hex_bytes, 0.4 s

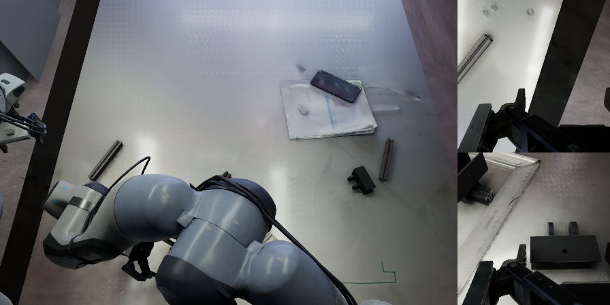R -157 1067 320, 70 66 -25, -33 0 -94, 87. L -546 932 589, 0 100 0, -96 0 -28, 88. Camera 1105, 0 85 52, 100 0 0

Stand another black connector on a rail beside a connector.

7E680B885800800800001800800800800800800000
